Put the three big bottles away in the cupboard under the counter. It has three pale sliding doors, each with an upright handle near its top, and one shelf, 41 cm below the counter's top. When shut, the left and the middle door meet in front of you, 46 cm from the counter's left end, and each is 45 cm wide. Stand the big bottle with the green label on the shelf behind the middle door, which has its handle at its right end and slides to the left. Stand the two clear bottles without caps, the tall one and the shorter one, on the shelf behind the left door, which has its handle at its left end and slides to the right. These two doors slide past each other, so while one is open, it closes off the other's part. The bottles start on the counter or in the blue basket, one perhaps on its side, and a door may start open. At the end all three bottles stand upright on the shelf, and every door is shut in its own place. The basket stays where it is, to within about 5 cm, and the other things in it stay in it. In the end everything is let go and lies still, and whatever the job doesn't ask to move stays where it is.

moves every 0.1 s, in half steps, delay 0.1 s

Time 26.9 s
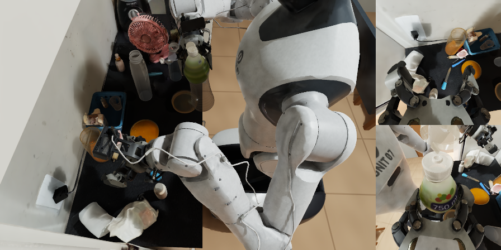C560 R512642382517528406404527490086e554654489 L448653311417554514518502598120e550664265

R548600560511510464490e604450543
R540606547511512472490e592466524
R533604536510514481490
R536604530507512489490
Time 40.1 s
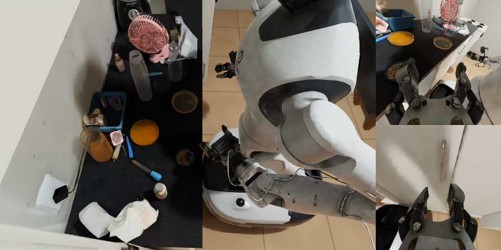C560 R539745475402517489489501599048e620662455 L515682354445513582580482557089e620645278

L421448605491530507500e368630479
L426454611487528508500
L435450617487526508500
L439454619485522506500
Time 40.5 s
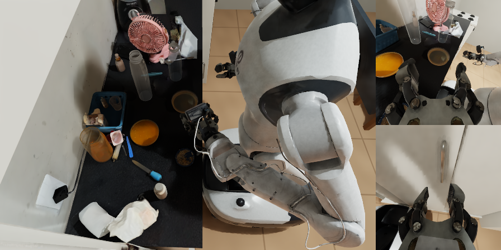C560 R538745475402517489489501599048e620662455 L501675376462521590590487541089e594668279

L449454624482520504500
L456456627480518505500
L468456627479516507500
L476460626479514507500
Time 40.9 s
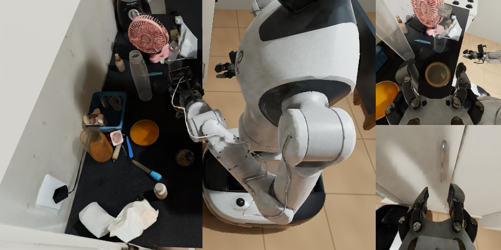C560 R538745475402517489489501599048e620662455 L494670397471534590594492533089e567680293

L486464611482510504500
L490470592484506504500
L494482549490504503500e446486537
L498492516e474492503
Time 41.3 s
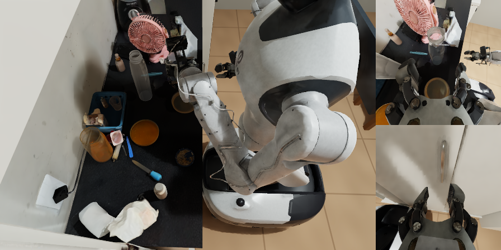C560 R538745475402517489489501599048e620662455 L491664418476545586596498528089e548680311

L496502499
hold
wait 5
L492510519
L487522540
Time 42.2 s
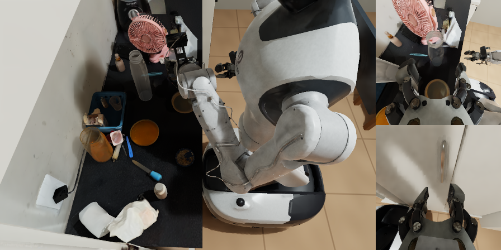C560 R538745475402517489489501599048e620662455 L490664419476545586596499527089e544679312

L487530554
L485532558
L490526548
L495518537
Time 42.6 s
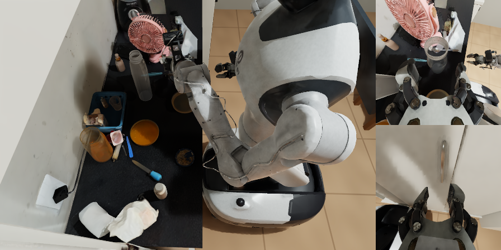C560 R538745475402517489489501599048e620662455 L487671430476545586596499528089e542678318

L494514531
L494512529
L498506516500500500460
L501500506500500500460e494498497
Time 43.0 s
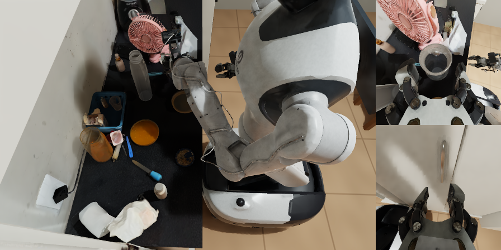C560 R538745475402517489489501599048e620662455 L485674435476545586596499528077e541677320

L502498504502500500460e493498495
L502500502500500502480
L502500500500500500481
L502500500500502500481
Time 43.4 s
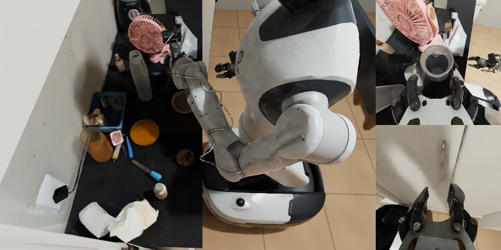C560 R538745475402517489489501599048e620662455 L485673435475545586596499528057e541677320

L500500500500500500481
L498478500
L500456500
L501436504
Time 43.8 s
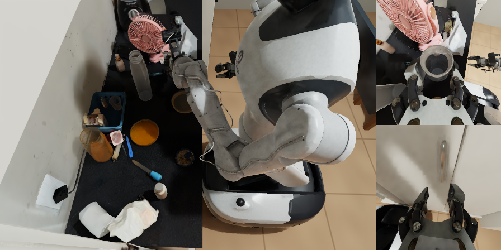C560 R538745475402517489489501599048e620662455 L486670435475546585596499528057e539676321

L501436504
L500460502e476488503
L500482502e483492494
hold
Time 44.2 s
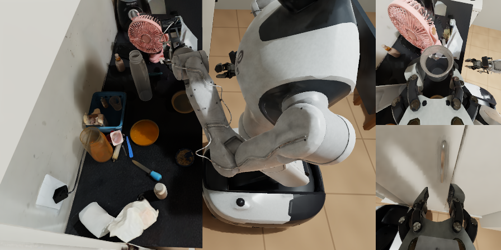C560 R538745475402517489489501599048e620662455 L485662435475545586596499528057e536674323

hold
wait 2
L513478478508504499490
L524458454516506498490
L535452425524508497490
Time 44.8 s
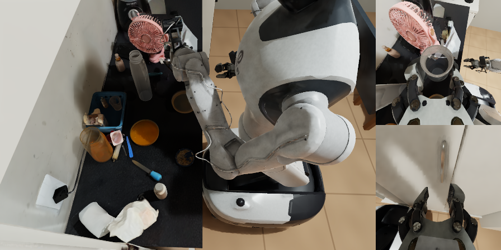C560 R538745475402517489489501599048e620662455 L488658431478540589597497525057e539676317

L546456407528512494490
L555478394529510490490
L561496391528508486490
L567522394522506481490
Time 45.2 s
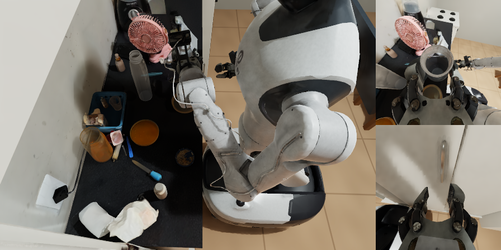C560 R538745475402517489489501599048e620662455 L500651411489521597598486514057e553679301

L567534398517504478490
L569554406511500476490
L567568411507496475490
L565578413501492476490
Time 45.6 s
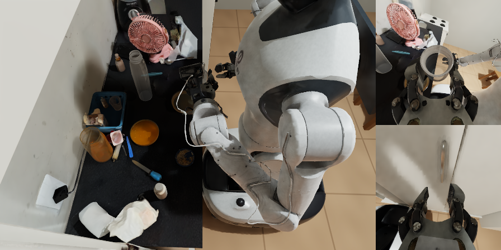C560 R538745475402517489489501599048e620662455 L514660392493511599595470510057e577675282

L557584412495488478490
L545586409492484483490e611412435
L534588405488480487490e598406447
L533586399483476494490
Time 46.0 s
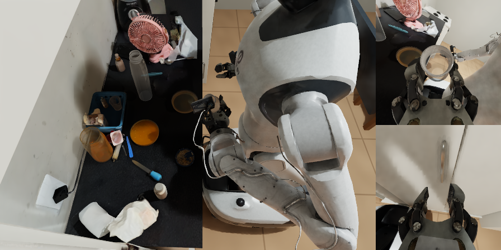C560 R538745475402517489489501599048e620662455 L522674376484515598590461520057e598662271

L531582397478472499490
L535580399476472499490e587394499
L537578400476472499490e571396501
L536592407478474499490
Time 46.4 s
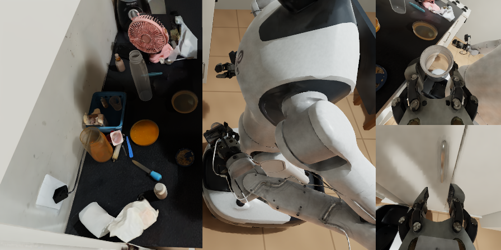C560 R538745475402517489489501599048e620662455 L528692352464531588584469546057e618642269

L527598412480472499490
L513604416482472498490e521482519
L504604419484472500490e508504513
L498606422486474502490
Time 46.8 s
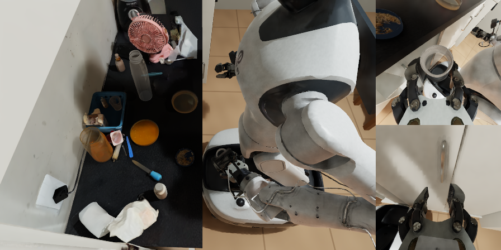C560 R538745475402517489489501599048e620662455 L530710337449540576574477563057e624635273

L492606424486474504490
L486606425486472504490
L482606426488472504490
L474604427491472505490
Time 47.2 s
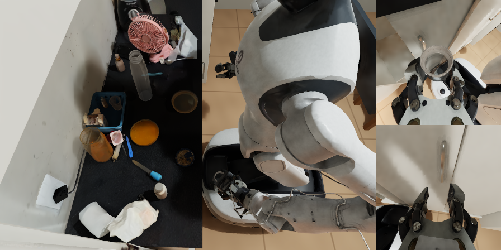C560 R538745475402517489489501599048e620662455 L528731321434545560561486578057e623642278

L468602425491472507490
L451596430491470505490
L437590434493470505490
L412568445495472507490
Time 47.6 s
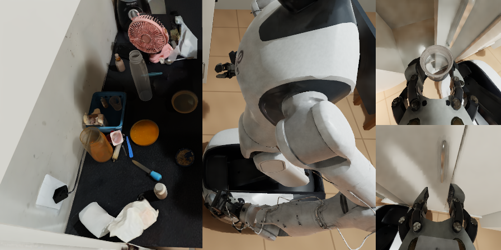C560 R538745475402517489489501599048e620662455 L520751305421546542544494590057e616656284

L397556453495474505490
L381540465497476506490
L374534474499476504490e414560519
L371530484501478504490e410554520
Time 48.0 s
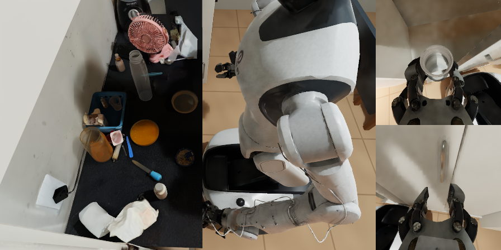C560 R538745475402517489489501599048e620662455 L496763294413544522524499597057e600671290

L372526494500480502490
L376528494500480500490
L380526493502480500490
L404526492502482498490
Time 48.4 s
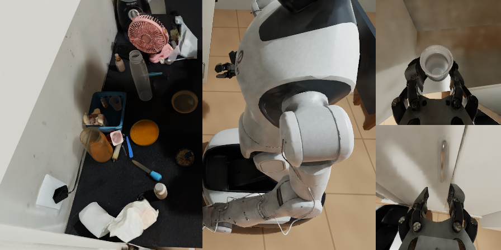C560 R538745475402517489489501599048e620662455 L474769292411544511512500599057e583679294

L425526494502486498490
L459530495502492498490
L484528500
L500528502
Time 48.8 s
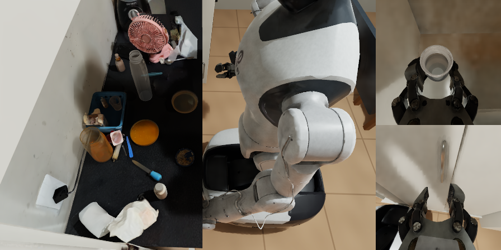C560 R538745475402517489489501599048e620662455 L461774290410544504504499600057e567682298

L501524506
L499512506
L499504506
L503504506
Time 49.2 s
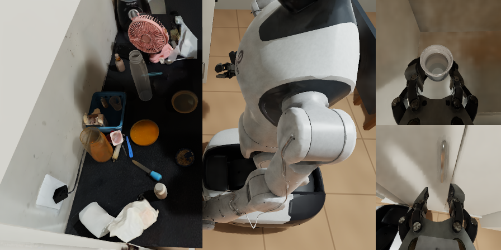C560 R538745475402517489489501599048e620662455 L461777290410544504504499600057e562682298

L503504506
L503504506
L503504506
L504504503
L504504501
L504504501
L504504501500500498526
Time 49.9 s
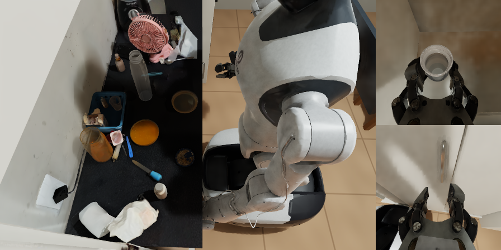C560 R538745475402517489489501599048e620662455 L461777291410544504504499600057e563682298

L502502502500500498526
L532496500500500500520
L558488496
L598490493
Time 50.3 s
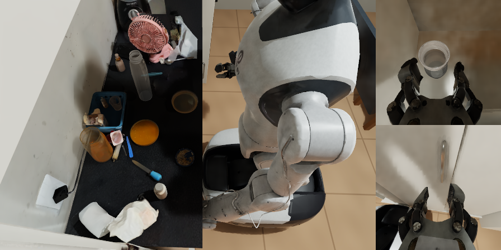C560 R538745475402517489489501599048e620662455 L465777292411545505504499600081e567681298

L616484489
L630482489500502500512
L634478491500502502512
L634472493500502502508
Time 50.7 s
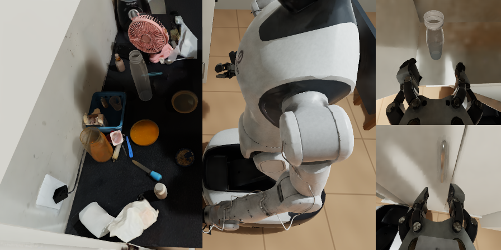C560 R538745475402517489489501599048e620662455 L491773291410544506505498600092e591677297

L633468497502504502500
L627456502504506503500
L624448504504508503500
L610430512504510503500
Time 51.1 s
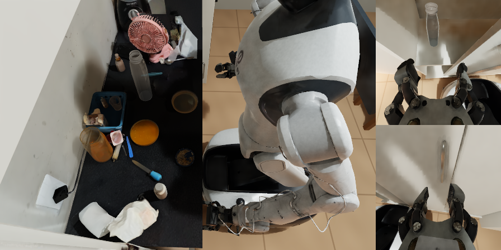C560 R538745475402517489489501599048e620662455 L517764293409541511510495599093e611666295

L599416519504512503500
L572398529507516505500e570408465
L553388535509518507500e557404460
L526376547511520509500
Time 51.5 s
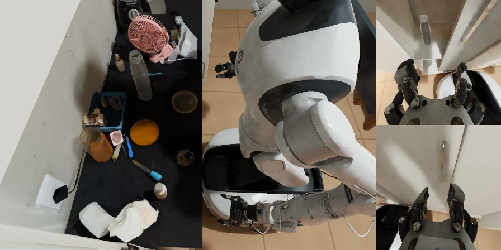C560 R538745475402517489489501599048e620662455 L532748297409537520518491598093e624651291

L513376551511518509500
L496374549509518511500
L489376552507520511500
L479376553507520511500
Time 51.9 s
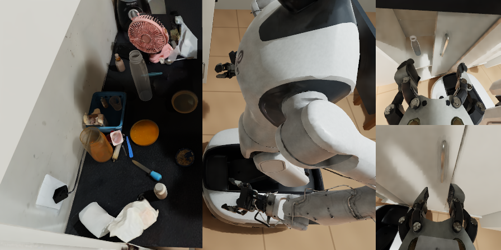C560 R538745475402517489489501599048e620662455 L533719309411528537534485593093e631633285

L475378556507520511500
L465382559507520511500
L458386562507520511500
L442394566508520513500
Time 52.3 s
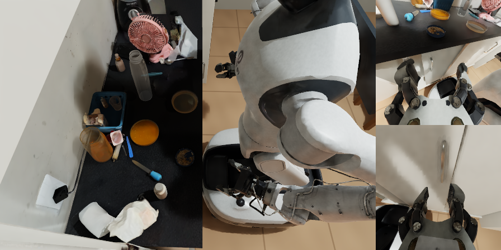C560 R538745475402517489489501599048e620662455 L527696322416519550548482586093e632625280

L430404570508520513500
L415420574506520513500
L405434577504522514500
L398448582502520512500
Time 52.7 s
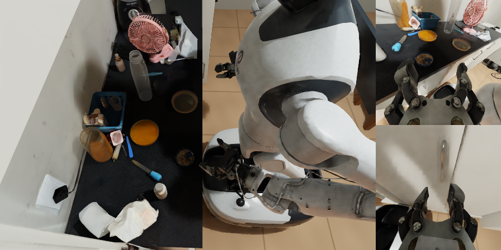C560 R538745475402517489489501599048e620662455 L511682336423512563560482578093e625634276

L396456584497518510500
L398454588495516507500
L401452592493516505500
L410442596490514503500
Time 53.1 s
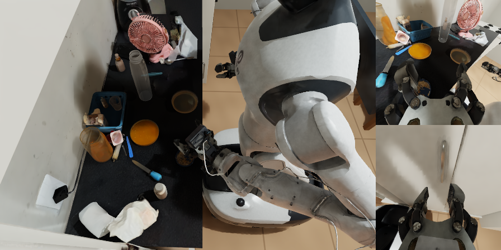C560 R538745475402517489489501599048e620662455 L491676354431514571569486571093e607658276

L414440598488510502500
L423432603488510502500
L427430604486510500500
L435428605484508500500
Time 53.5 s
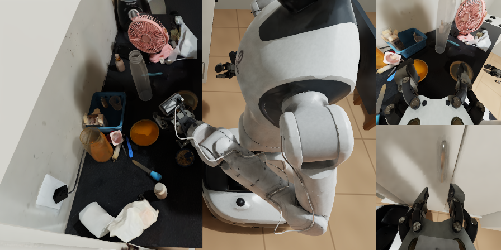C560 R538745475402517489489501599048e620662455 L475667374436526573574492567093e579676287

L441428604484506500500
L456438592486504500500e360502575
L464446577488504502500e383488564
L481468541492502501500
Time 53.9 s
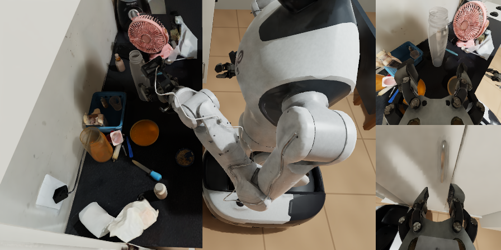C560 R538745475402517489489501599048e620662455 L466658390439534571575498566093e555681300

L494484513
hold
hold
hold
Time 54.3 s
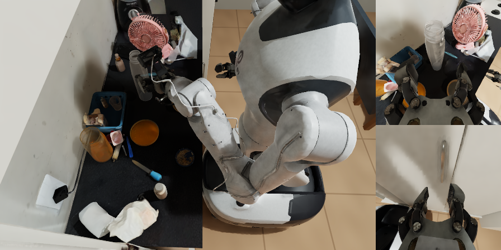C560 R538745475402517489489501599048e620662455 L465655394439536571575499566093e547680305

hold
L486506516
L472516532
L461526543
L458528546
L467522539
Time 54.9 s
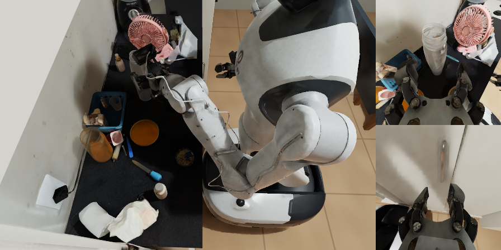C560 R538745475402517489489501599048e620662455 L459659400438535570575499566093e544679308

L476516529
L479512525
L481512523
L490508513500502500460
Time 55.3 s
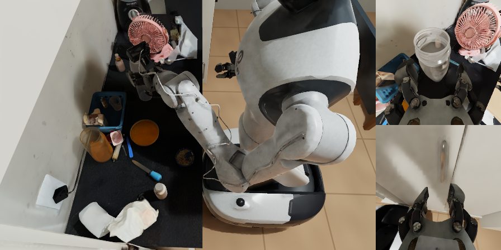C560 R538745475402517489489501599048e620662455 L453662406439535570575499566093e541678312

L497502504500502500460
L498500500500500500461
L500500498500500500480
L500500498500500500480
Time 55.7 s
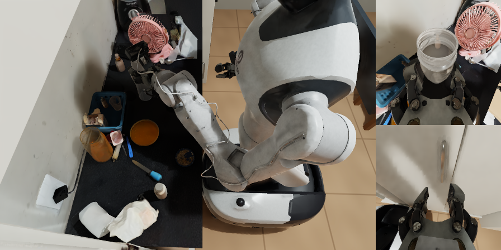C560 R538745475402517489489501599048e620662455 L453663408439536571576499565062e540677313

L500500498500500500480
L500478498
L500454498
L498438502
L498438502
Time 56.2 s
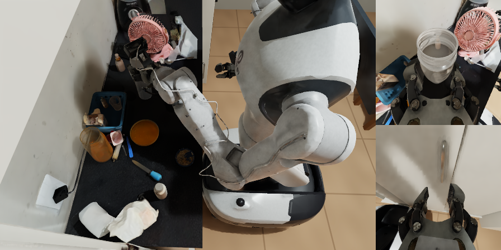C560 R538745475402517489489501599048e620662455 L453656407439536571576499565062e538676315

L500462502
L500482500
hold
hold
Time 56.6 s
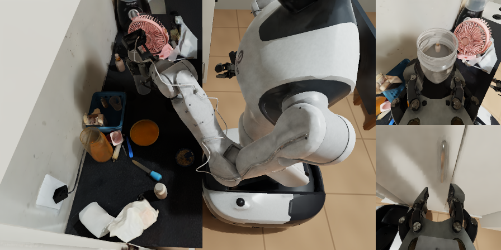C560 R538745475402517489489501599048e620662455 L453652407439536571576499565062e536675316

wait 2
L523478491508506503490
L546460480517512506490
L574460464527516507490
L593466458533520504490
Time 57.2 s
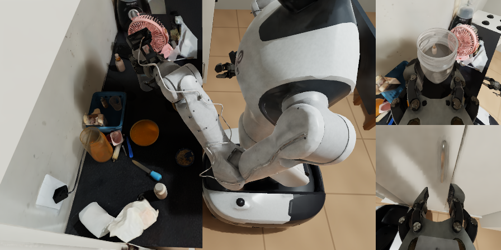C560 R538745475402517489489501599048e620662455 L460645405443527578580496560062e540677312

L607486452534524498490
L611502451536524495490
L611520451537522487490
L611528453536522481490
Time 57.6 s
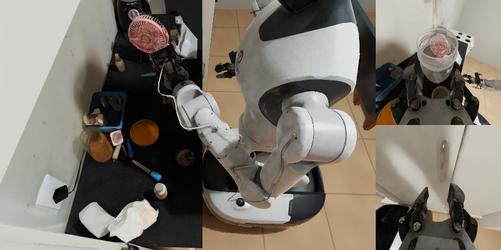C560 R538745475402517489489501599048e620662455 L482641397459504591589481541062e562681300

L606542450531518478490
L604554448529516472490
L592576444520510471490
L579590441513504474490
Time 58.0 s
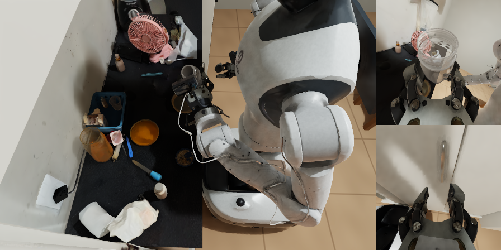C560 R538745475402517489489501599048e620662455 L504647387471486595589460521062e589675287

L572596434501496480490
L567594427492490483490e594406445
L558588416482482488490e588394450
L553584410475478493490
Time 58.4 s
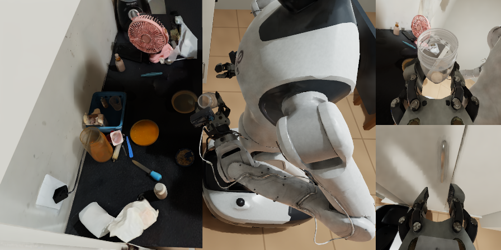C560 R538745475402517489489501599048e620662455 L519667370463491593582451528062e612656278

L544580404471474498490
L535580401467470498490e564390498
L532584403467470498490e541406491
L537592411469476496490
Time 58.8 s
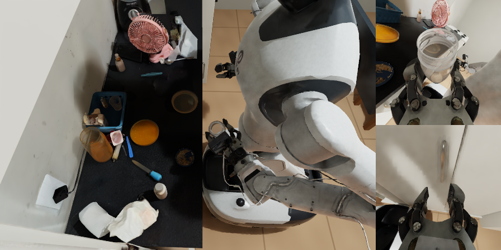C560 R538745475402517489489501599048e620662455 L524681352447508584575459551062e625639277

L527600414473476495490
L519602415476476499490
L510604418476476501490e504510516
L502606421478478501490e498526512
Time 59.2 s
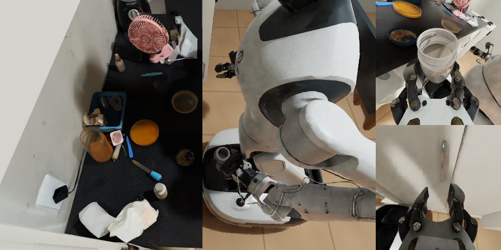C560 R538745475402517489489501599048e620662455 L529704332431525568563474573062e629633281

L497606428480478503490
L489606429482476502490
L483606432484476502490
L477606430484476504490
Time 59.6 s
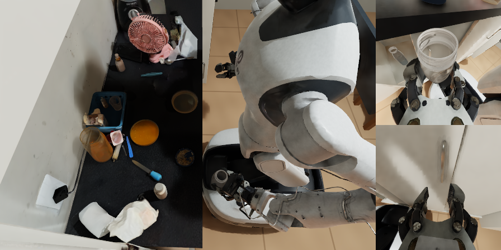C560 R538745475402517489489501599048e620662455 L526726317421532552550486585062e627642285

L469604431486476504490
L461604434488474504490
L442594439491472505490
L428588443493472505490e432580519
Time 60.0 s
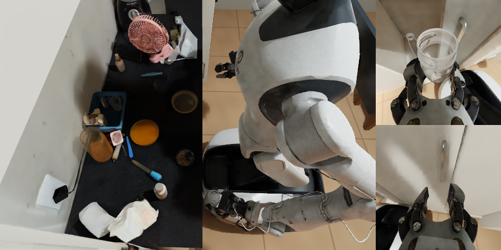C560 R538745475402517489489501599048e620662455 L520744304413534535536495593062e620655289

L405566452496474502490e425572516
L390550462498478502490
L382530473498480502490
L384524477498482498490
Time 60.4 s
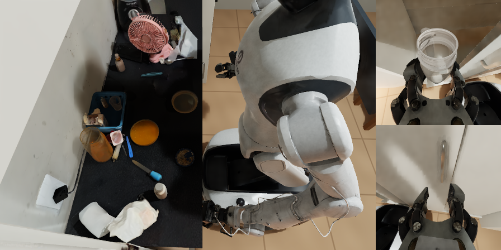C560 R538745475402517489489501599048e620662455 L501757294407533518518499598062e605669293

L403520486500488498490
L424522490500492498490
L461526495
L484528500
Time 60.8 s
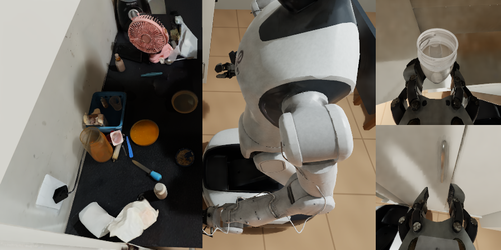C560 R538745475402517489489501599048e620662455 L482762290407535509510499600062e592677296

L500528502
L500522502
L500514502
L501506504
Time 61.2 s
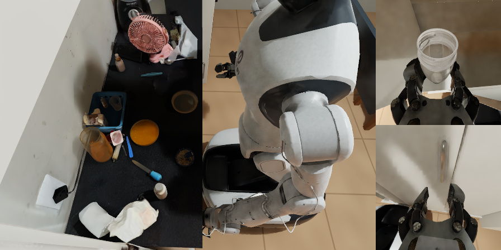C560 R538745475402517489489501599048e620662455 L482766290407534509510499600062e588679296

L502504504
L504504503
L504504503
L504504503
L504504503
L504504503
L504504501
L502504502500500498526
L502502502500500498526
